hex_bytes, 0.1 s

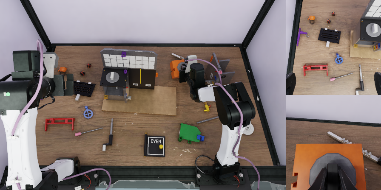R 218 891 699, -13 40 90, 99 1 14, 12. L -286 614 413, 1 77 64, 100 -2 1, 96. Camera 979, 1 86 51, 100 -1 0

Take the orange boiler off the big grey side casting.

7EB7FF807800800800FFF800800800800800800011
